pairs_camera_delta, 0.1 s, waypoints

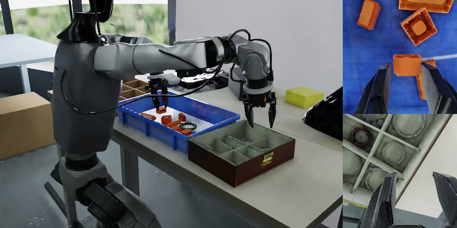R 224 24 822, 21 87 45, 91 0 -43, 39. L -33 -29 1141, 14 98 17, -71 22 -67, 31. Camera 454, 0 -93 -37

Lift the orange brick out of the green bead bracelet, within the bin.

R: position x=+0 y=-1 z=+0 rotation rx=-0.7 ry=+0.3 rz=+0.2 grip=+1 | L: position x=+2 y=+19 z=+9 rotation rx=+0.8 ry=+0.5 rz=-0.7 grip=-30
